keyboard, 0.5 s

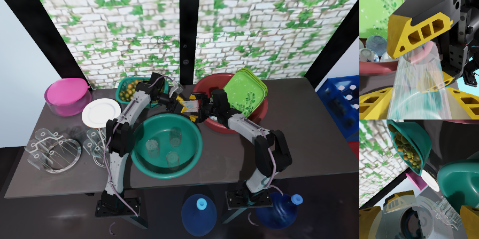R 42 777 614, -75 43 51, -2 75 -66, 87. L 1 760 609, 90 42 -10, 10 -43 -90, 55. Camera 995, -2 82 57, 100 3 0

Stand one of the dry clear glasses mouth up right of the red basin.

R> x1 L> x41
